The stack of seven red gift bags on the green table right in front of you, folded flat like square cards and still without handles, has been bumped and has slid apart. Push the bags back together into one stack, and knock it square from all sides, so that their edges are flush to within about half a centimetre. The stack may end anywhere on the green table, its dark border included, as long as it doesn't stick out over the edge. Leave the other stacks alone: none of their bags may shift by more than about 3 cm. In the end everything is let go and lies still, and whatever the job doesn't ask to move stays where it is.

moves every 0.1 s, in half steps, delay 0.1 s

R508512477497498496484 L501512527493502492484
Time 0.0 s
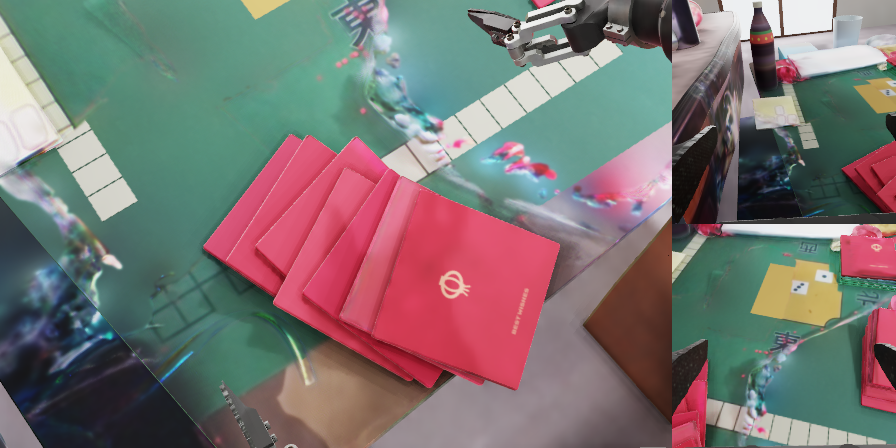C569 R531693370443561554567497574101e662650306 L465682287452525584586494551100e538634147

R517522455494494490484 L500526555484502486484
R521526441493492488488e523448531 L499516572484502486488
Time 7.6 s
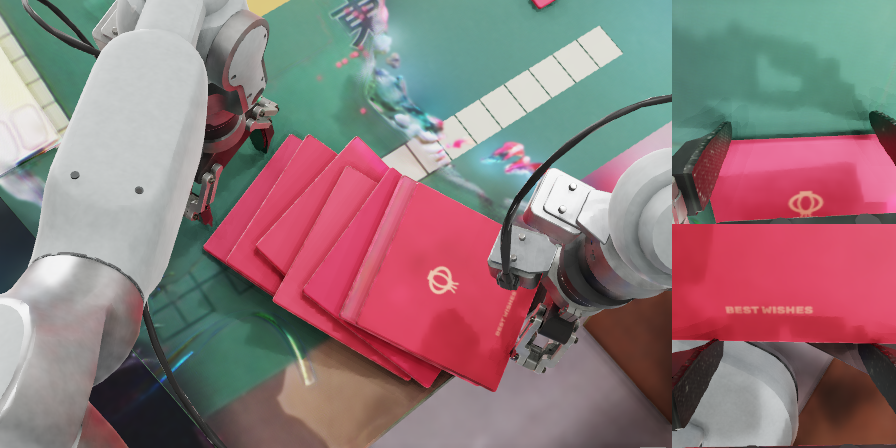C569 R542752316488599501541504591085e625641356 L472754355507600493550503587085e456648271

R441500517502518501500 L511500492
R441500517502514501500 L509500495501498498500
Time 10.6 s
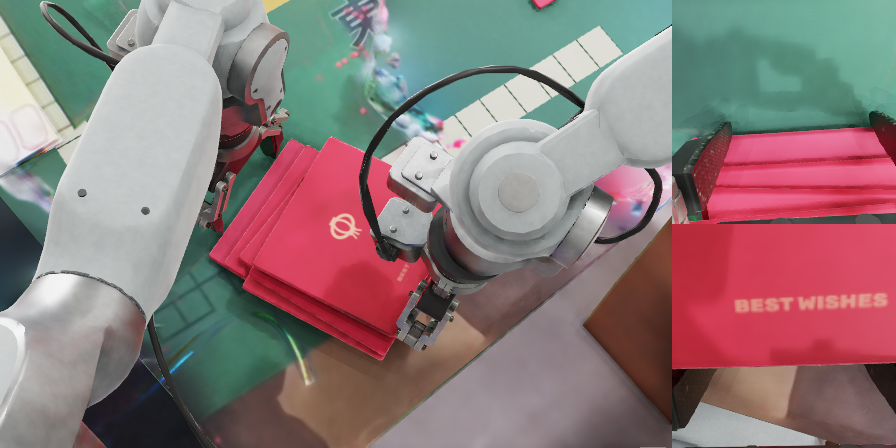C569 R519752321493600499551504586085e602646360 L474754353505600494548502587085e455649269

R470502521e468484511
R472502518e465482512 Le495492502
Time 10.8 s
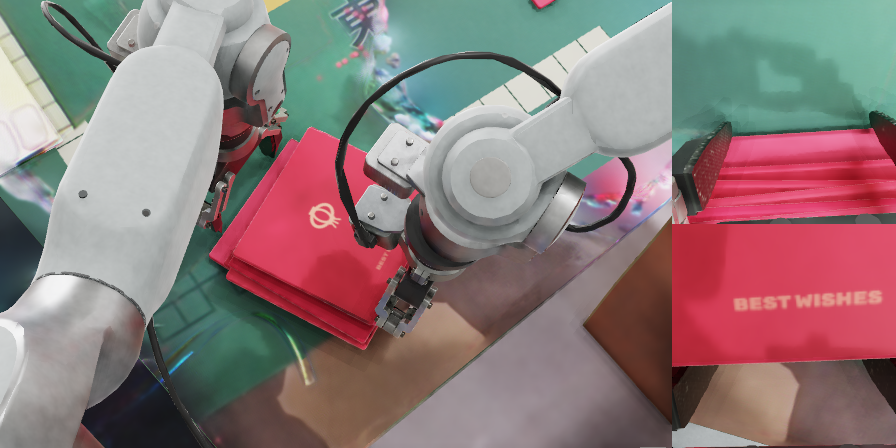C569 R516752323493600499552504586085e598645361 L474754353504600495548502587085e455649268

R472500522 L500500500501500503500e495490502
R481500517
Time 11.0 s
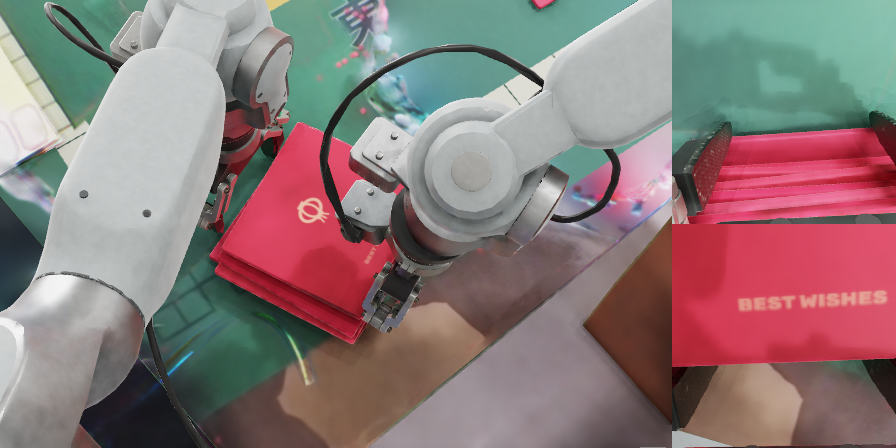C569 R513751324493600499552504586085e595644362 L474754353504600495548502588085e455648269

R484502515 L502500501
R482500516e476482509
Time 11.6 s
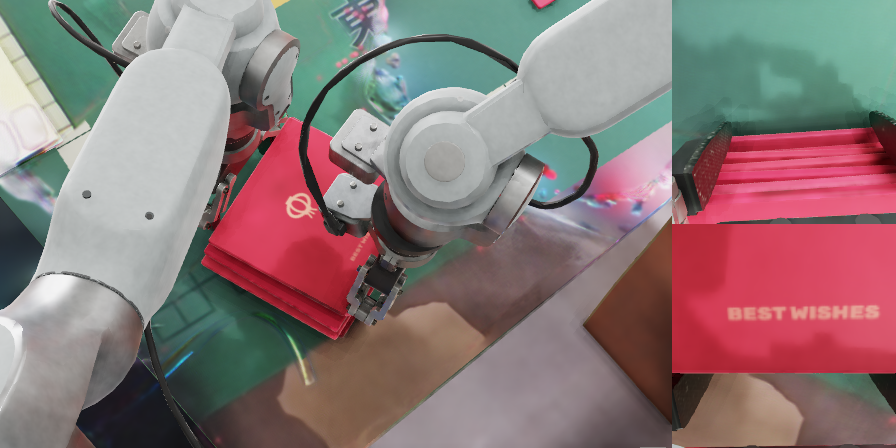C569 R510752325494600499551504586085e591641363 L473754353502600496548502588085e454648269

R484494519515502520500 L518502495487500481500
R488494516515502520500e524498500 L521502497486500478500
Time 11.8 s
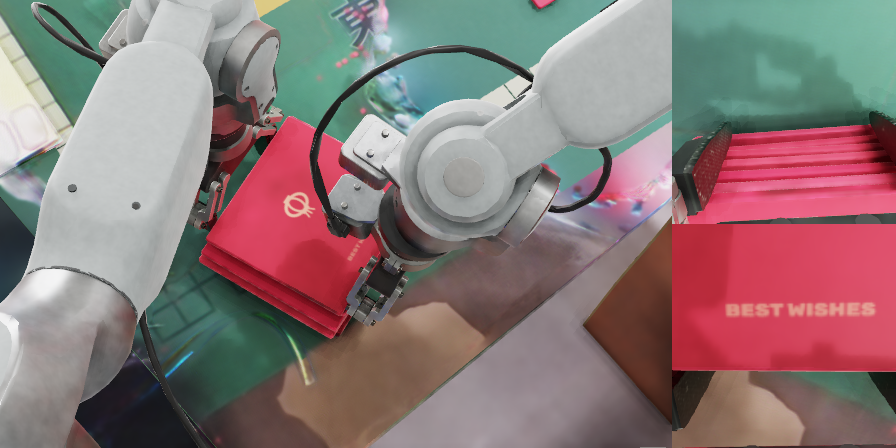C569 R509752326488599503551504586085e593641363 L473754353508599493548503588085e455647270

R489494515509500513500 L517502497492500485500
R490494513504500506500 L512504497
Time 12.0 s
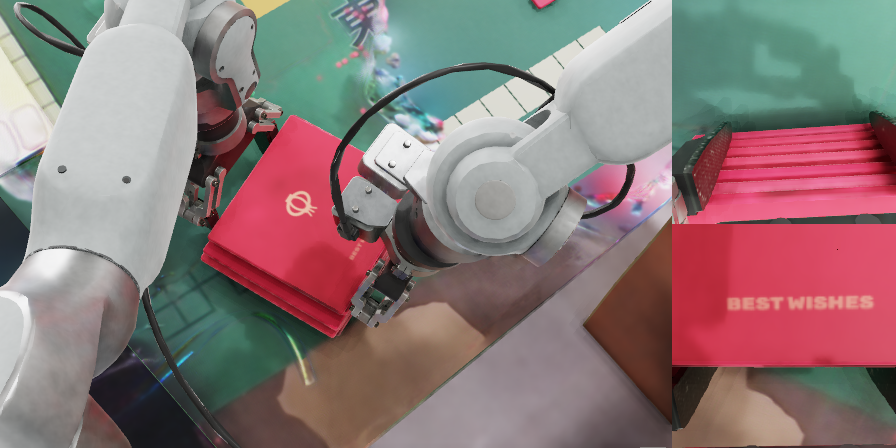C569 R509753326482598506551504586085e595641363 L474754353514598489548503587085e456647272

R490494513 L512502499
R490494513 L512502499
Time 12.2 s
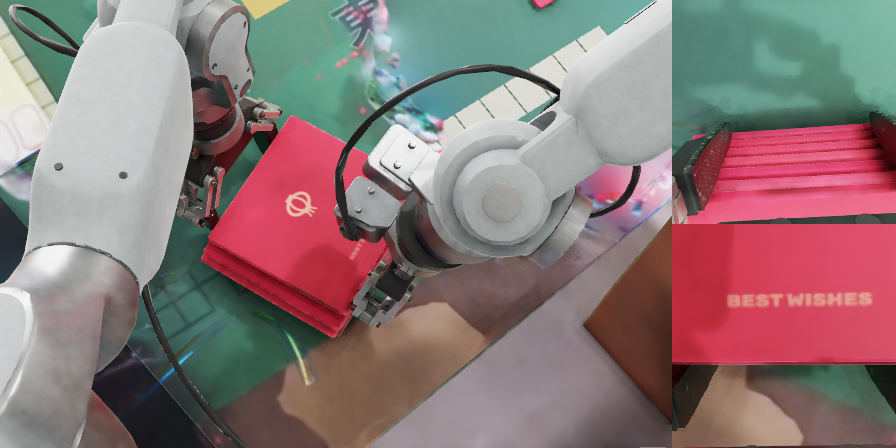C569 R509753327481598506551504586085e596641363 L475754353515598488548503587085e457647272

R490494513 L512502499
R490494513 L512502499
R490494513 L512502499
R490494513 L512502499
R499494502 L501500503
R509494491503500499500 L489500506
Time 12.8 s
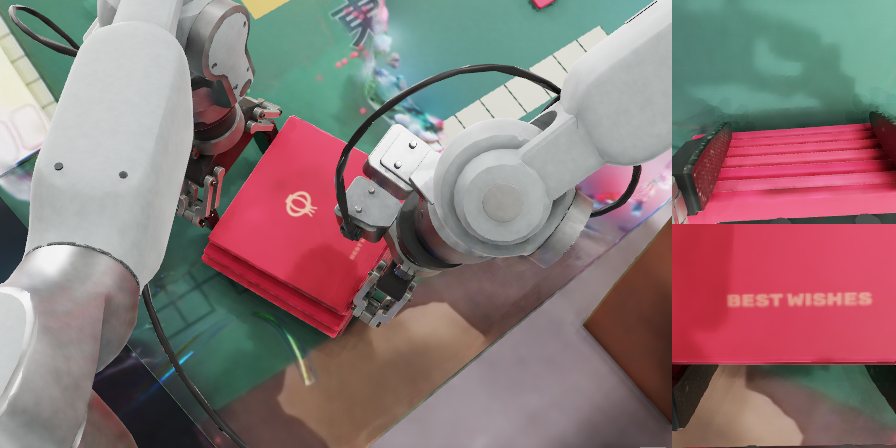C569 R509752326481598506551504586085e596641363 L475754353515598488548503587085e457647272

R527476489500516496500 L469478510501516503500
R542458486495532496500 L448454511504532506500
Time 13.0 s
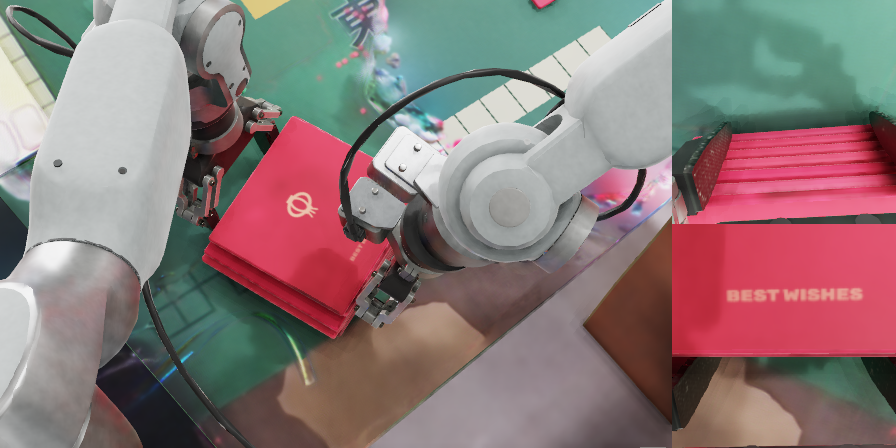C569 R511751326482598508554503584085e597641363 L474754353516598487551503586085e457646273

R545448494495538497500 L438442506506538507500
R544448501495538496500 L438446495506536507500
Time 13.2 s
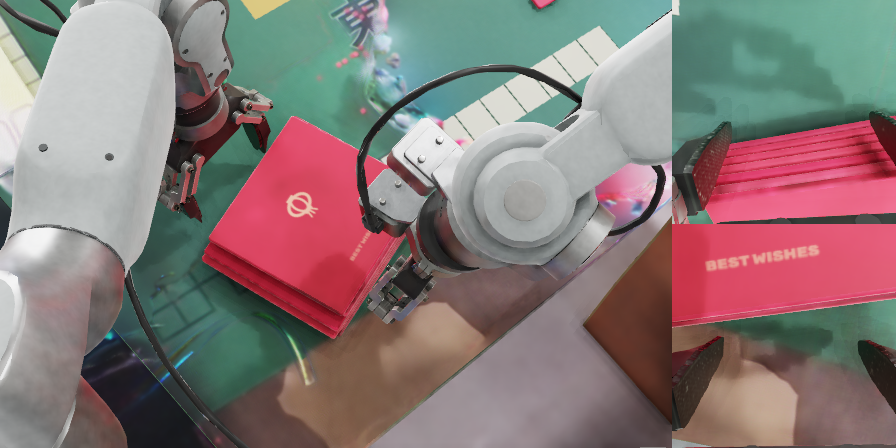C569 R515747325485598509564503576085e600641363 L470749354513598487562502579085e454643273

R542452515495538496500 L445452481506538507500
R539456525495536497500 L440452472505540509500
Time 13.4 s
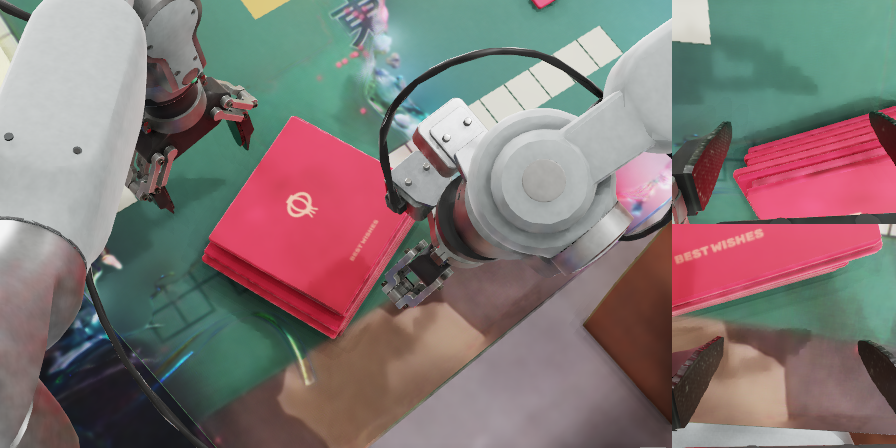C569 R519742326488599509575503566085e604640363 L467744353512599488571500571085e450635274

R536462541495538497500 L427458448503544512500e483278554
R530466549495538497500 L415460427504546515500e494306531
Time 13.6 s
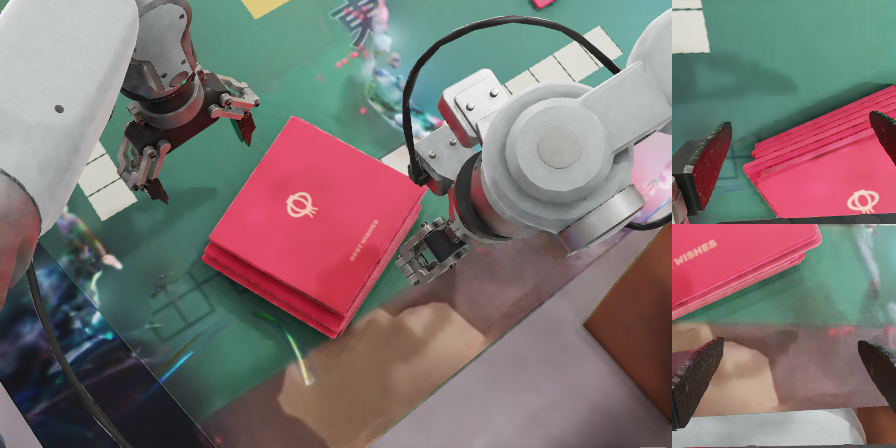C569 R523738329491599508583503555085e608638363 L467740353511599490579498562085e446618278

R519472562495538497500 L416464410502548514500e475370484
R513478566495538497500 L442474411501542512500
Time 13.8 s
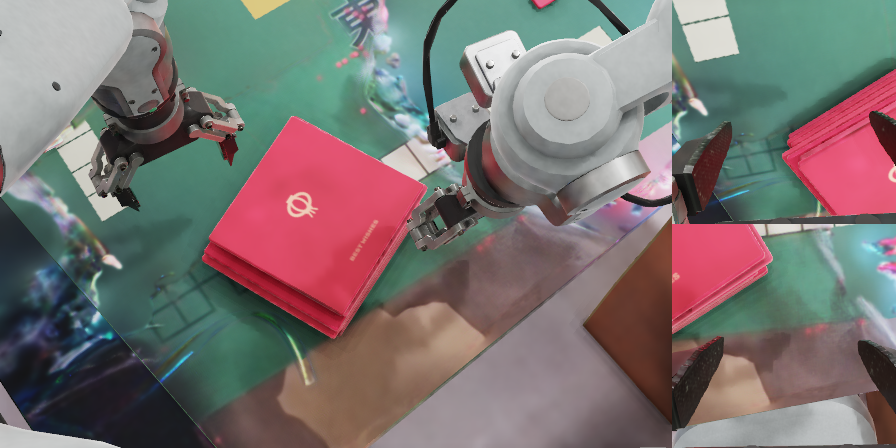C569 R526734334493600506590504543085e612636364 L460736346505599491588500547085e445602280

R502488576496540498500 L492488423503538504500e462464449
R495496577496540498500 L509494429504538500500e468468454
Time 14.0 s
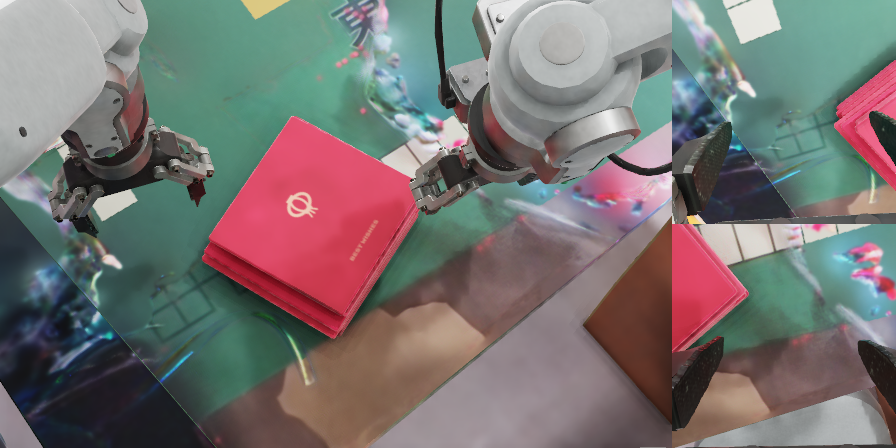C569 R526732340495600505595504530085e614634364 L455735338500600491594503533085e442595276

R482506576494540499500 L523502433507538499500
R474512574494540499500 L526508435506538501500
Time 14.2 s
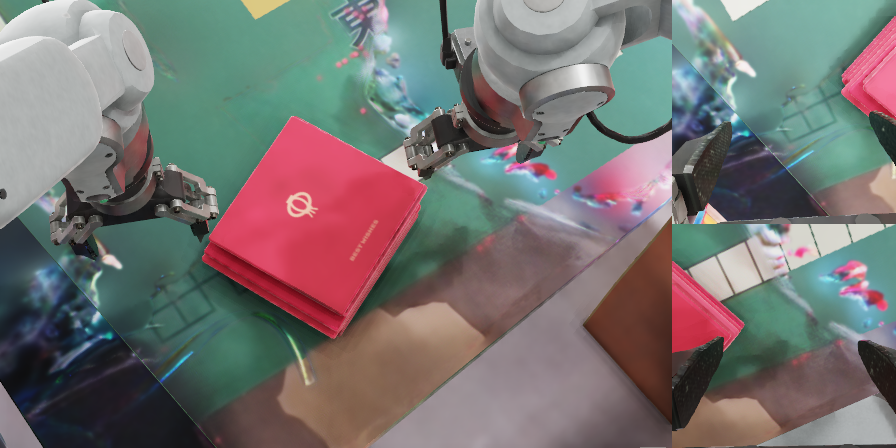C569 R525732347496600503599504517085e614634364 L457735331499600494598502520085e439592272

R463520564496540500500 L538518438504538500500e502476496
R458526556496540500500 L543522447504538500500e510478511
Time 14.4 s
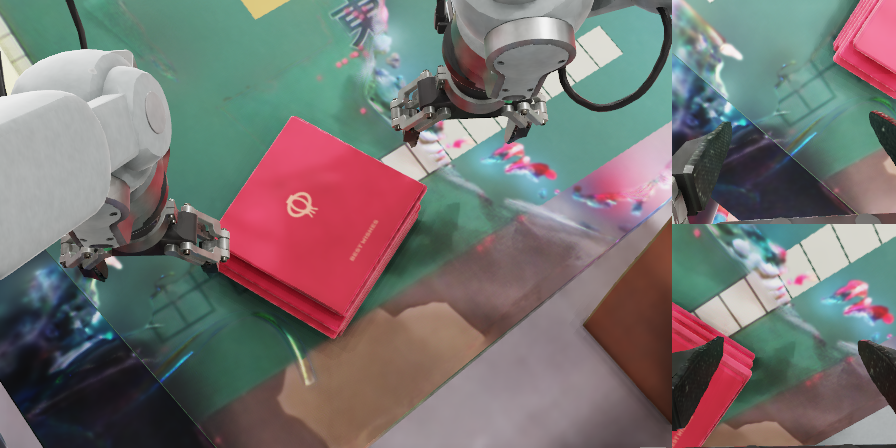C569 R521733354496600501600504502085e612635364 L460736325498600496600502506085e438590270

R456534541494540499500 L544530459504540500500
R455540534494542499500 L547536465504540497500
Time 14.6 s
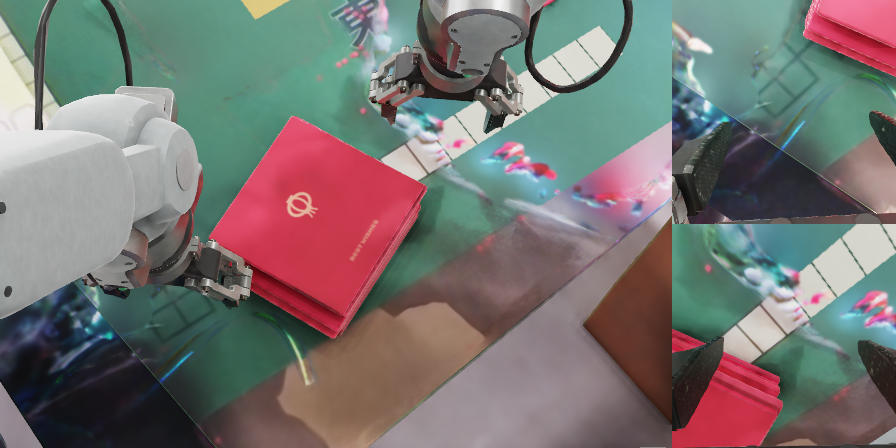C569 R517736359496600500599504488085e607637364 L465738321497600499600503492085e439589271

R455546521493540501500 L549542476504538497500
R456550513493540501500 L546546486505538498500
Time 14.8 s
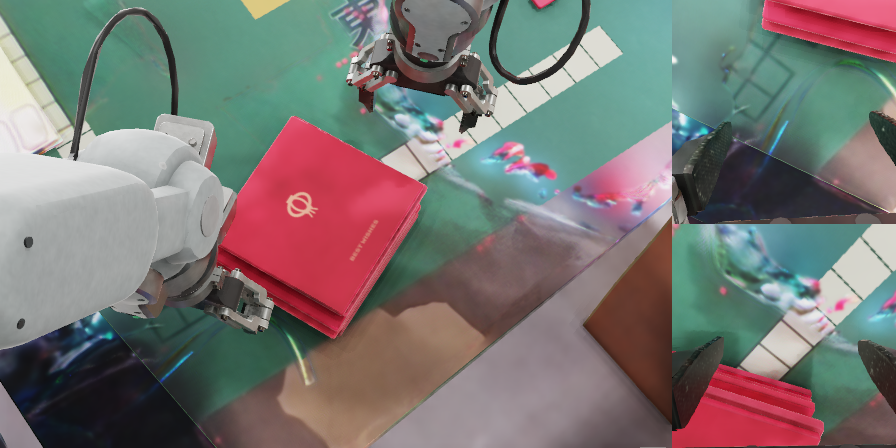C569 R511740362495600498596504473085e602641363 L470742318498600501597502478085e439590272

R462554500493540501500e467564462 L543550498505540498500
R467552491495538502500e475570455 L538550504504538497500
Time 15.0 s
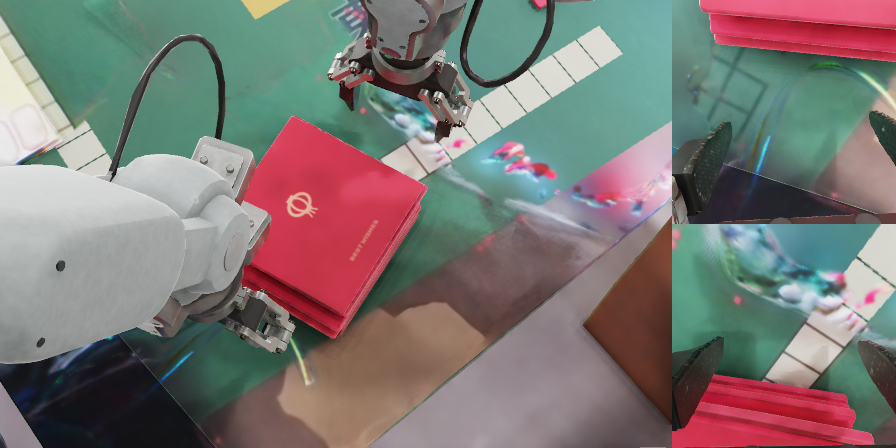C569 R506744364494600497592504460085e598645361 L475747317499600503593502464085e441593275

R484536488495524502500 L516532508503520499500
R486520482497508501500 L509518519e503526504
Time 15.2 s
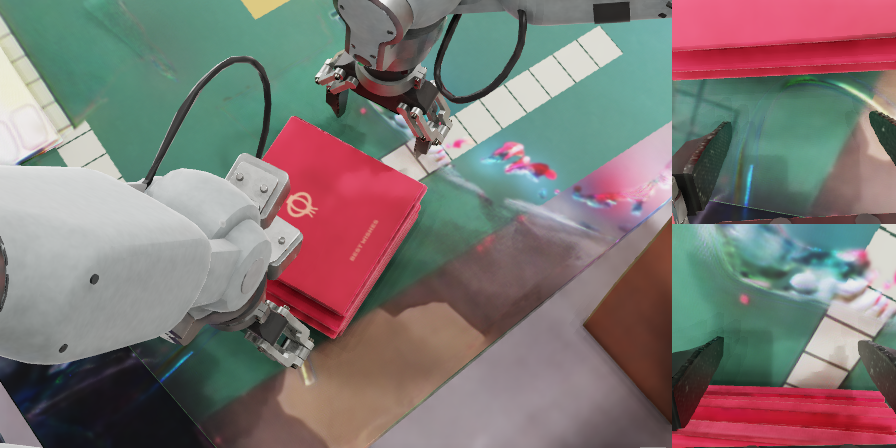C569 R503749363493600495586504450085e596651357 L479751317501600504588501453085e443597278

R484512477 L510510531e501526503
R483512474e488526479 L512506530
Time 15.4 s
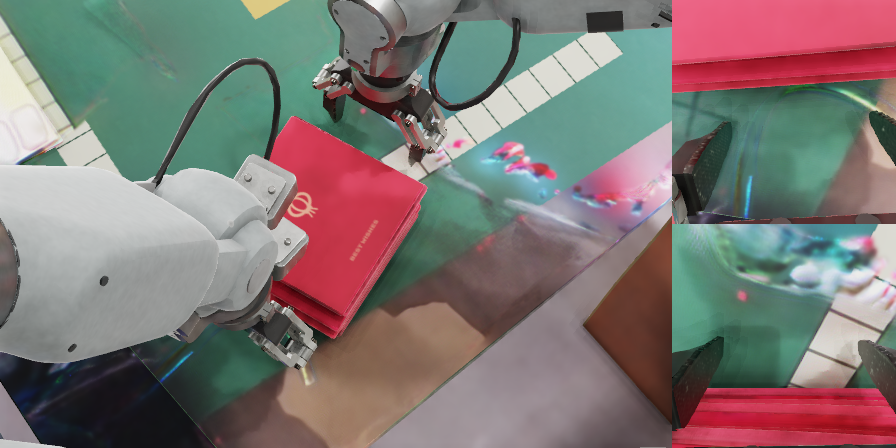C569 R502750362492600495585504447085e595653356 L480753318500600504588502452085e444599279

R490508480e492526479 L510502527
R491506478 L509502524
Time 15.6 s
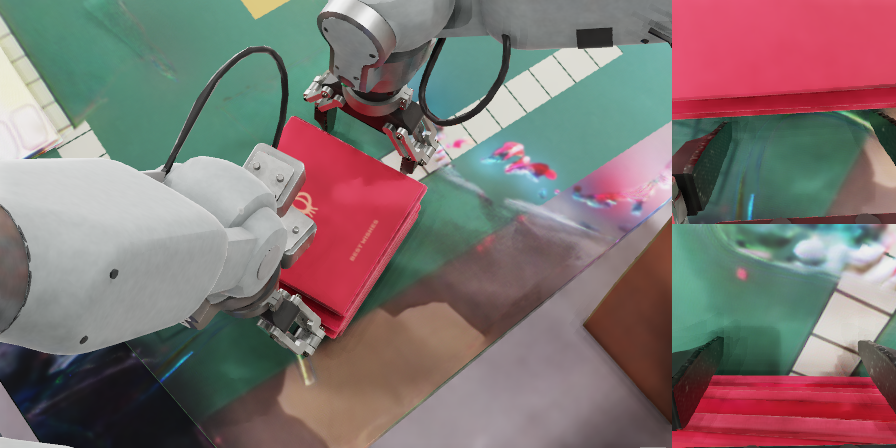C569 R500751359493600495585504448085e594655354 L481753321500600504588502452085e444601279

R491502482 L508500521
R490500484 L505498518
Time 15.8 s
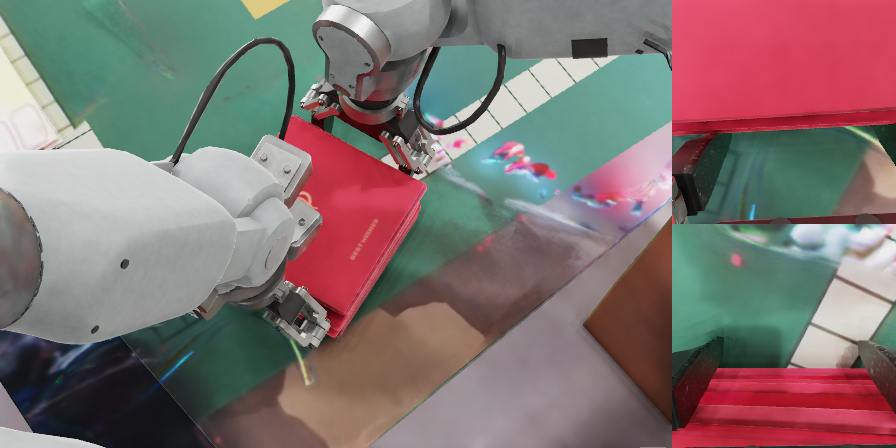C569 R499751358493600495585504447085e593657353 L482754322500600504588502452085e445601280

R492500485 L507496519
R492502483 L508496521e500508500
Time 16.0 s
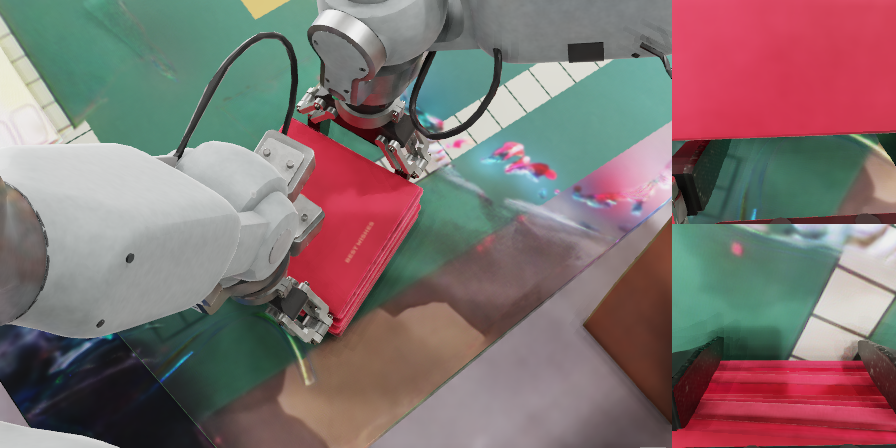C569 R499751357492600495585504447085e592657353 L483754323500600504588502452085e446602281

R495502487 L504498515e495508496
R495500487492498503500 L505498513509500495500
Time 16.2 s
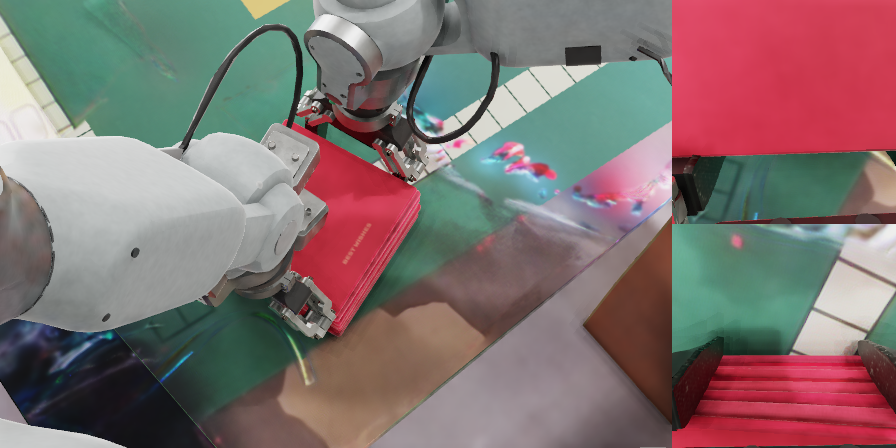C569 R498751356493600496585504447085e592657352 L483754324500600503588502452085e446602281

R494500484485498508500 L506496516516500490500
R492500483479500512500e524520482 L508494517521500488500
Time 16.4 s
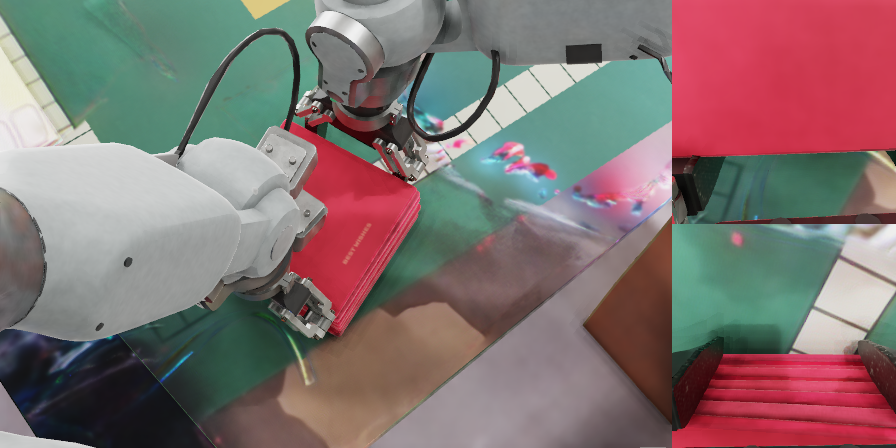C569 R498751356491599493585504448085e593657352 L484754325502600506588502452085e444603279

R493500481479500512500e522524477 L508494517522500486500
R497502483486502507500 L506494511515500492500e476512467
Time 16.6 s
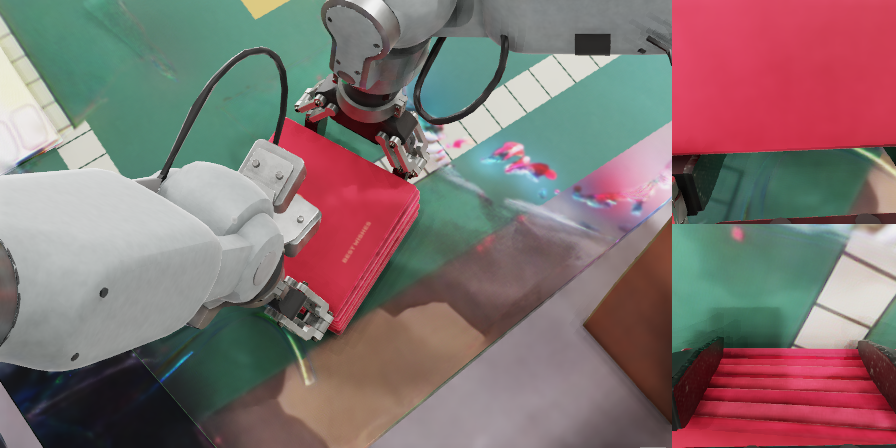C569 R498751356487598487585504448085e595659351 L484753325506599513588501452085e441603276

R498502486494500504500 L503496508506500496500e487508481
R496502489 L504496511
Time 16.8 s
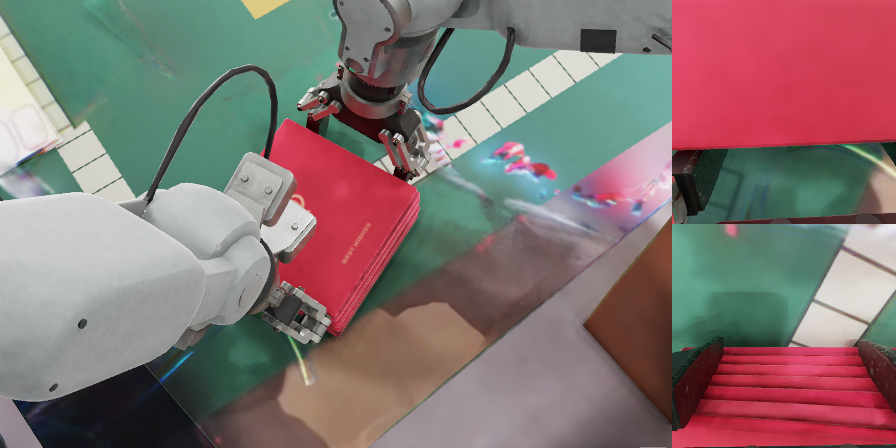C569 R498751355485597483585504447085e596660350 L484753326508598517588501452085e439604273

R496502489 L504496511
R498500490 L504494511
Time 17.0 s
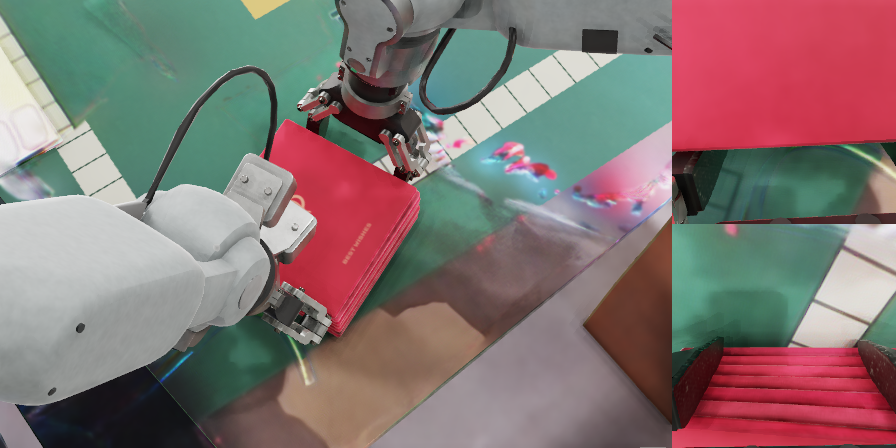C569 R498751355485597483585504447085e597660350 L484753325508598517588501452085e439605273

R498500490 L504494511
R498500490 L502496510
R498500490 L502496510
R504500502 L496496500
R508500511501500498500 L489498490500500500500
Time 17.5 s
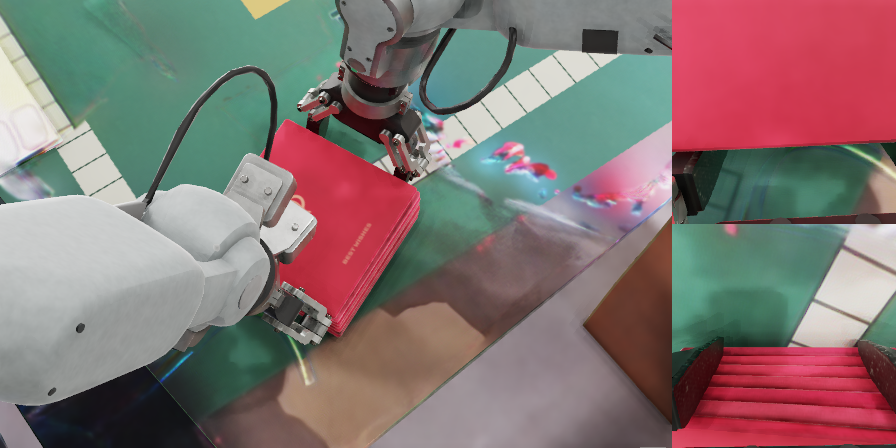C569 R498751355484597483585504447085e597660350 L484753325508598517588501452085e439605272

R525478523504484497500 L475476482497484501500
R537458533506468496500 L462456473496468505500
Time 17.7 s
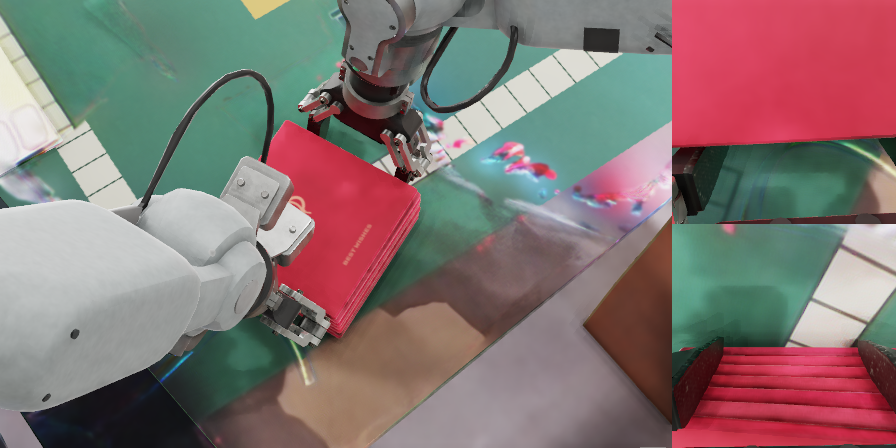C569 R499750355485597482586504449085e597659350 L483752324508598517589500455085e438604271

R543446536510462498500e527472522 L454446481496462503500
R543448520510462498500e531472519 L459446489496464500500
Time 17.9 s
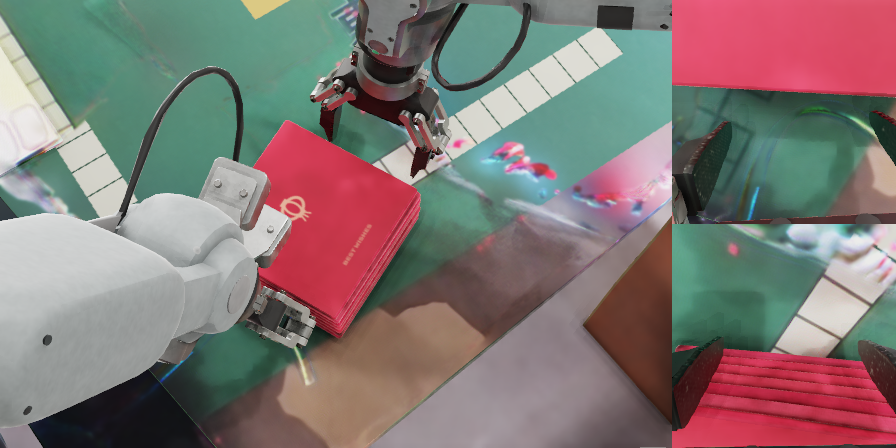C569 R503746357489598482592504461085e600656353 L479748322504599516594501467085e435601267

R547452504508462497500 L450450503495462502500
R551454500510462498500 L449454514496462503500
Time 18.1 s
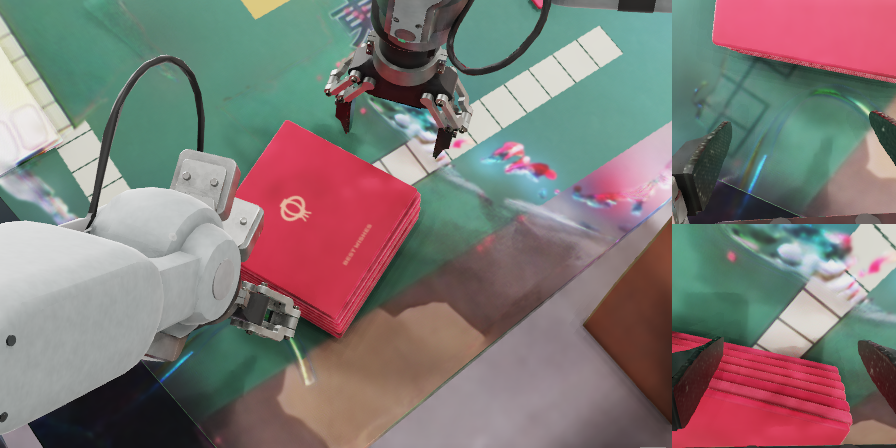C569 R508741358492598483597504474085e603654354 L474743321502599514598500480085e433598262

R551462486509462500500 L448460526496464503500
R550466477509460500500 L447464533496462500500e504472506
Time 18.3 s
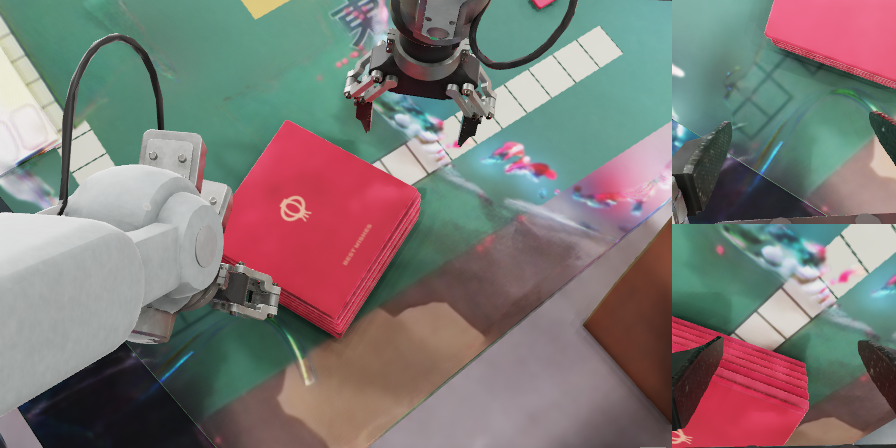C569 R513737356494599485599504488085e607650356 L469739322500599512600501494085e432596260

R544474463509460500500e537462515 L447472548497462501500e512476521
R539480454509460500500e533462515 L445478556496462505500
